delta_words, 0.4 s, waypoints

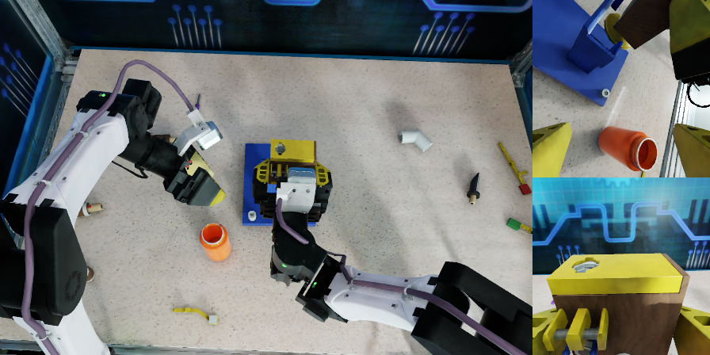R 48 638 320, 5 0 100, 100 1 -5, 76. L -93 681 307, 75 64 -16, 35 -58 -73, 84. Camera 826, 1 90 43, 100 -1 0

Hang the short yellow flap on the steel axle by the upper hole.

R left 6 down 8 away 13 ccw 1 tipright 1 close 41 L away 1 tipaway 0 close 1
